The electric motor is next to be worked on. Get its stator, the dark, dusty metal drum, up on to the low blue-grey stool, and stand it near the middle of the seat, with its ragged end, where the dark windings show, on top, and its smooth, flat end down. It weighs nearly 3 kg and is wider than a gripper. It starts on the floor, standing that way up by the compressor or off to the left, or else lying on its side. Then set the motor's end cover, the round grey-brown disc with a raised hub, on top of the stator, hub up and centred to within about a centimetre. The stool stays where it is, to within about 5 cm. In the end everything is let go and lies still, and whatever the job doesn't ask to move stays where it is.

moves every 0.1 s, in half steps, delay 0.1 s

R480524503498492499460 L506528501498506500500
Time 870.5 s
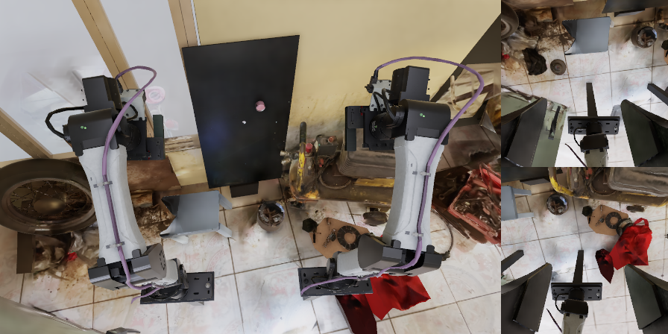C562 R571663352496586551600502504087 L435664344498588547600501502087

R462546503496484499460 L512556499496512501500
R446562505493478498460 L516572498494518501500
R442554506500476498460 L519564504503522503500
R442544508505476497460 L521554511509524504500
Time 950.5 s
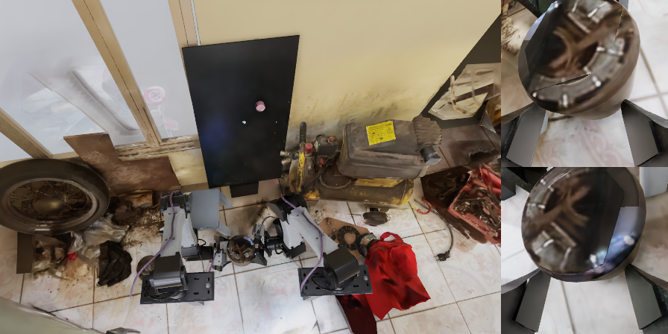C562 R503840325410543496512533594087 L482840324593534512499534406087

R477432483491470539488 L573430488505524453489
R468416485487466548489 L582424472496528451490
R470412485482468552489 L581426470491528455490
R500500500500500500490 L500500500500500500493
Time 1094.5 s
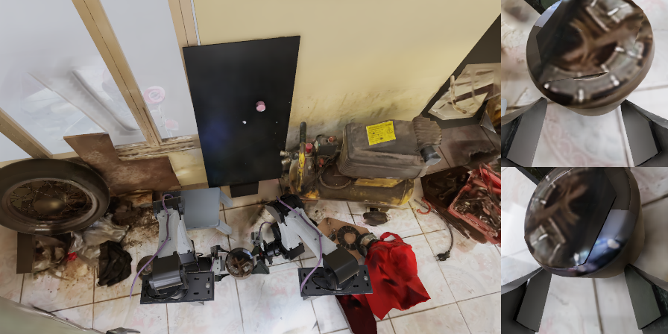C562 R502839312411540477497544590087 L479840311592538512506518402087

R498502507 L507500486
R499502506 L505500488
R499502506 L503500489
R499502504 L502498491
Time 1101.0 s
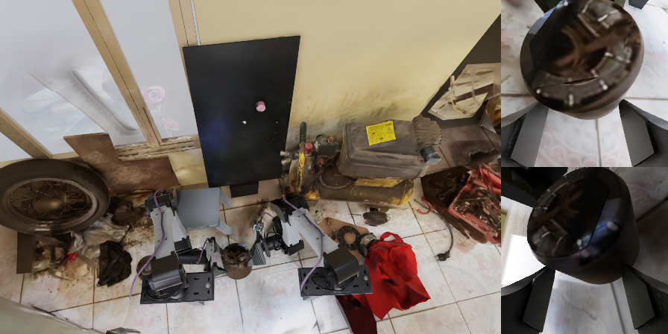C562 R498833316405523477505580560079 L476833311595532503512473404082

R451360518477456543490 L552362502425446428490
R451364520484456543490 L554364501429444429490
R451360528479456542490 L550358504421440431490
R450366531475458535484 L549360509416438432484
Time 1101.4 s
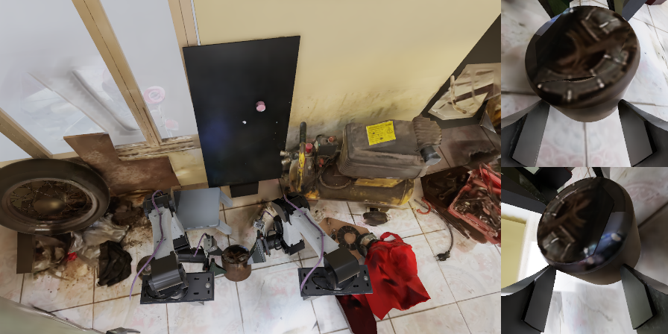C562 R499829316404516476502586551075 L476830310597525502513459410079

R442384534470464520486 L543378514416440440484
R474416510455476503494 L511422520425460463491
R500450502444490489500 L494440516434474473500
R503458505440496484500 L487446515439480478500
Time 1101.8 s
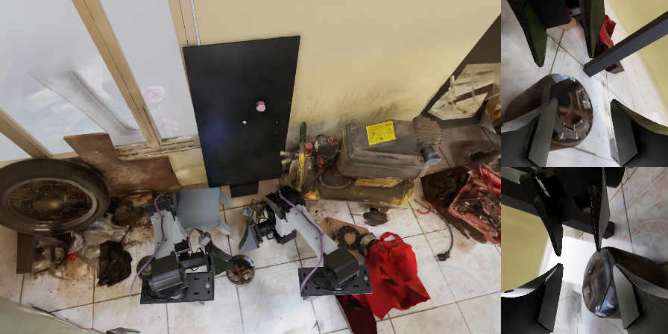C562 R490814322407504463489593536060 L482812309597502524516422440062

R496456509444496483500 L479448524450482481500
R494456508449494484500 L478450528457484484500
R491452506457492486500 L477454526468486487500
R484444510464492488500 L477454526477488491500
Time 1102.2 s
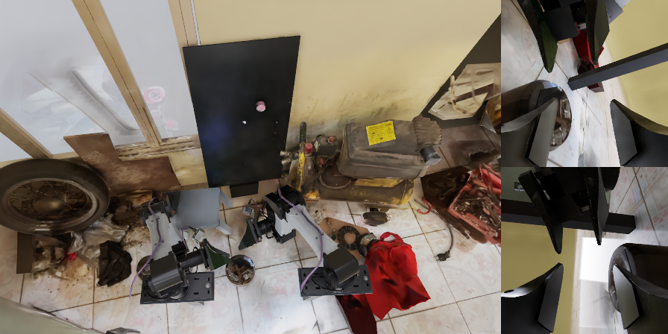C562 R489811322407503463499599512060 L480806312594500535516410459062

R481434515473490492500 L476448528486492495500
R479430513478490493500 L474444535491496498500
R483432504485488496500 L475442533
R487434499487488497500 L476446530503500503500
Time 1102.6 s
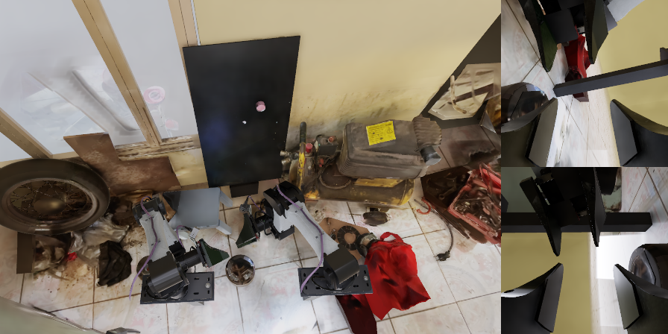C562 R487803325408503462502600503060 L478797314591500541514406469062

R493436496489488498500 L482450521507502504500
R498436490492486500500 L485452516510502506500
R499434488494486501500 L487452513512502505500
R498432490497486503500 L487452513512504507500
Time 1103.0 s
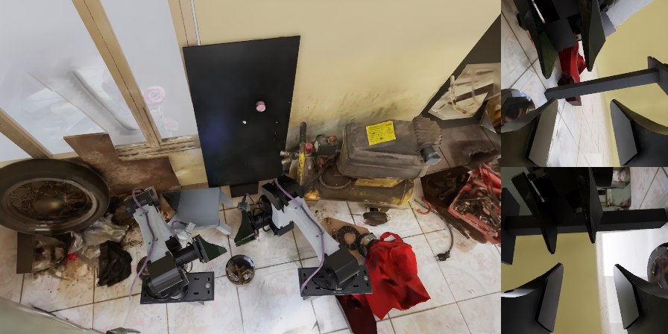C562 R486796324408504461505600499060 L477788315590500543514405471062

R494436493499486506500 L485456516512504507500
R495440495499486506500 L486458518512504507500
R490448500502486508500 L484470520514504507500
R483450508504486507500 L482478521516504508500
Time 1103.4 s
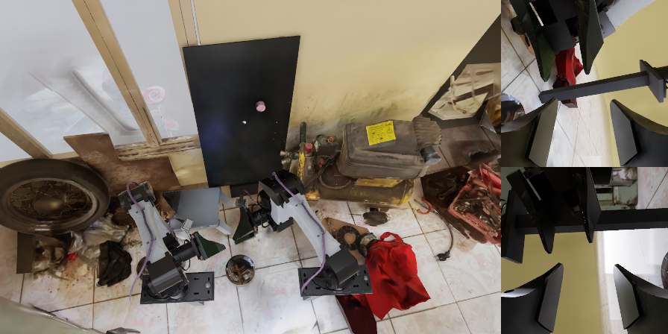C562 R485789324409503459504600500060 L476780316590500543515406470062

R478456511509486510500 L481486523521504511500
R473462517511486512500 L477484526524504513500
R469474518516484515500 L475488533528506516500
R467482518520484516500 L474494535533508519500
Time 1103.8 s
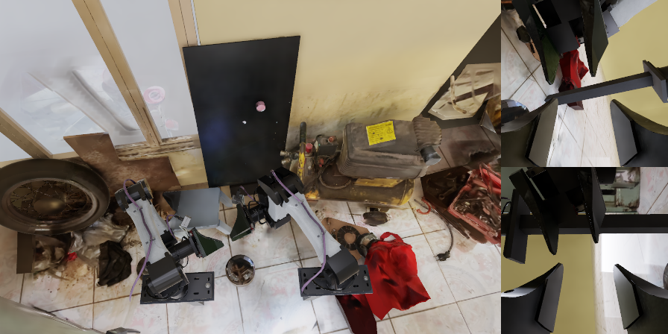C562 R482785326410503456501600505060 L474778319589501545519409464062

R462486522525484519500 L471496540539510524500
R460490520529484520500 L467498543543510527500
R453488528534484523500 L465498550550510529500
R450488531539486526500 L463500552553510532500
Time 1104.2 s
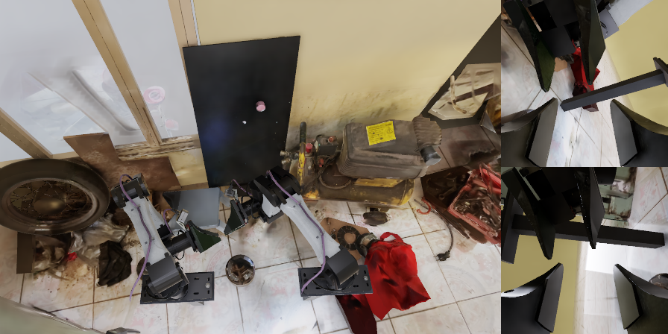C562 R475784331412502453492598520060 L471777325589501545525416451062

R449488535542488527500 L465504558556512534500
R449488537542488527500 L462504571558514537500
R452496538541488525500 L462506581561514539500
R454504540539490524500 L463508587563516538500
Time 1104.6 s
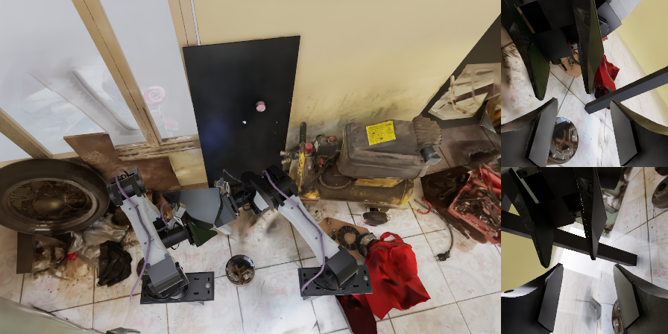C562 R465782340414501450475586544060 L466776334589502545535435432062

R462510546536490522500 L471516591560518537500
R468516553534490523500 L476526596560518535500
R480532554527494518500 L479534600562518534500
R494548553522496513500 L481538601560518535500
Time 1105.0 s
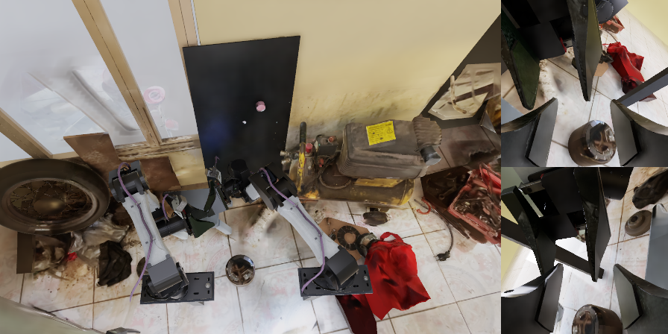C562 R456779352414501449463568564060 L464779344592504540537457418062

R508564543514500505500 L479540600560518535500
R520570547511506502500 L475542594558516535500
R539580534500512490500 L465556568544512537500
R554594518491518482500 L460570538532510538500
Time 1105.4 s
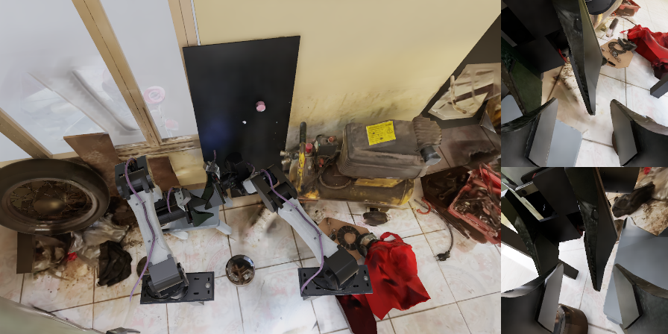C562 R454784360413502450461559571060 L462783355593506535536481409062

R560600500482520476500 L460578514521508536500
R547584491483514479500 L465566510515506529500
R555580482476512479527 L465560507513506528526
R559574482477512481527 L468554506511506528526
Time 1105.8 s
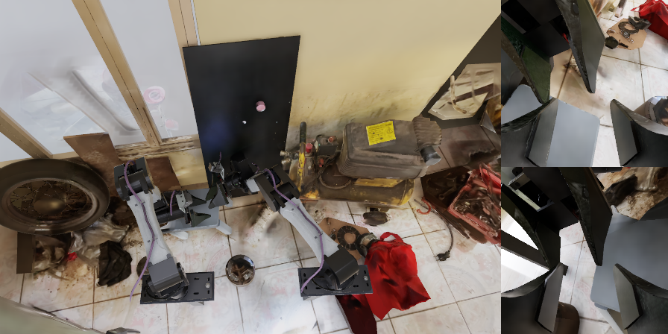C562 R458791363410507457469559574065 L459791355593514533534490407066

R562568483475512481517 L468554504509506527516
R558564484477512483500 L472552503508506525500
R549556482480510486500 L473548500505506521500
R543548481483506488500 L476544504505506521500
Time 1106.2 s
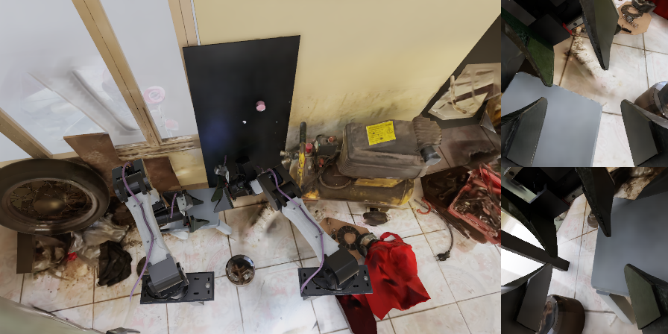C562 R463797362408511462477566572086 L456796353593522531533492406087

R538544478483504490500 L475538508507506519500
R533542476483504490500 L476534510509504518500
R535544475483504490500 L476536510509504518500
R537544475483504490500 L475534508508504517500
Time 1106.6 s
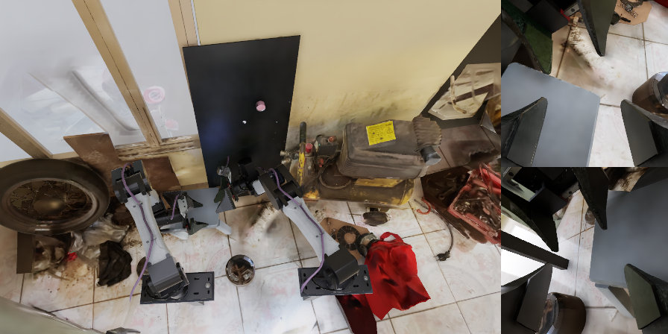C562 R465799362408512463480567572086 L455799352592526529532493405087

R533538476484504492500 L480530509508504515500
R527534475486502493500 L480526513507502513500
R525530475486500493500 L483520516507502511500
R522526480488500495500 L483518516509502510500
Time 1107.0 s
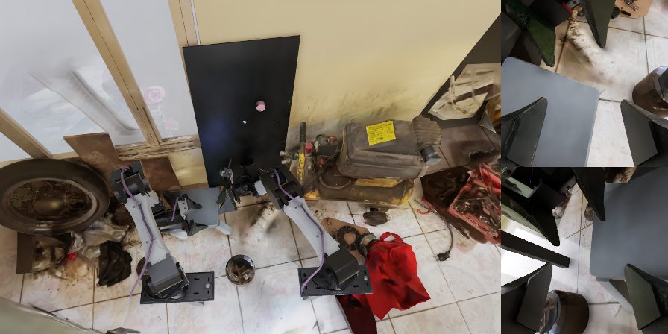C562 R467801362407513464482569571086 L455800350592528528531493405087

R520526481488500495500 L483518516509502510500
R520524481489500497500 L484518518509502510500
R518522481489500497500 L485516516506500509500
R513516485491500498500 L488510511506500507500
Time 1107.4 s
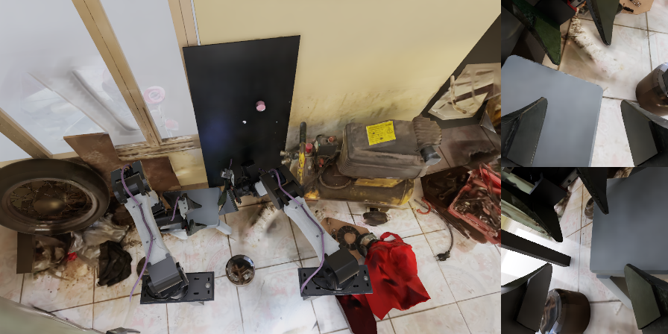C562 R469804361408514465484571569086 L453802352591530528530497405087

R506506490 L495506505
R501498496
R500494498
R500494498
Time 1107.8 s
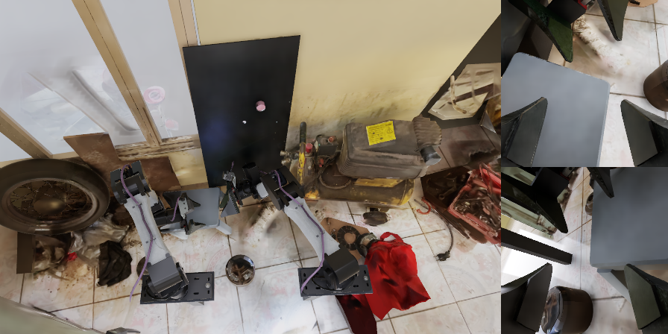C562 R469805360408514465485572568086 L452803353590532529530500405087

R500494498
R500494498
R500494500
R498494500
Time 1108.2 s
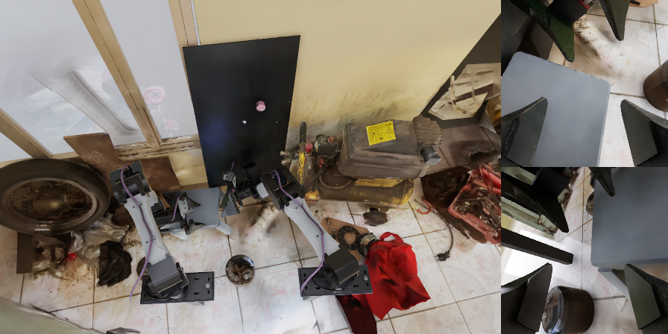C562 R470805359408514464485573567086 L452803353590532529531499405087

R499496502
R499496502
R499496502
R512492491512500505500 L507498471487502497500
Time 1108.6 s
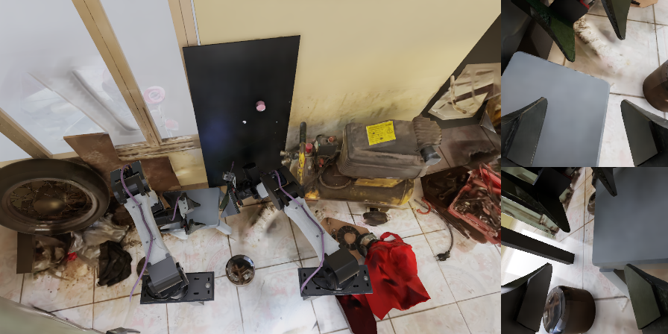C562 R470805359408513464484573566086 L452803353590532529531499405087

R528488479521502509500 L515498445476504495500
R541480467530504511500 L524496420468508495500
R534456486545506518500 L528494405462510495500
R521440503557506521500 L529492400462510495500
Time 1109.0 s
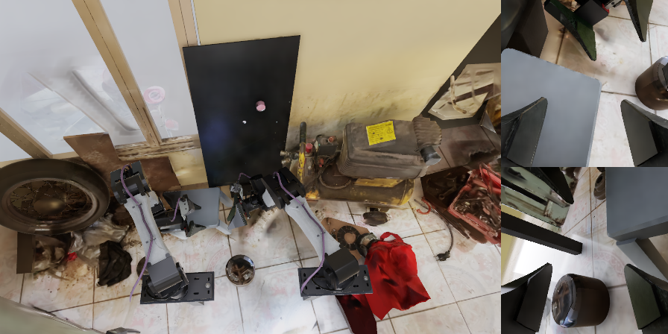C562 R479810346408514464488577562086 L454803348591533525529492405087

R516436508563506522500 L525490408464512496500
R505448521556504519500 L518488428472510496500
R509460512553506514500 L517488432477510497500
R515466504552508510500 L518488428477510497500
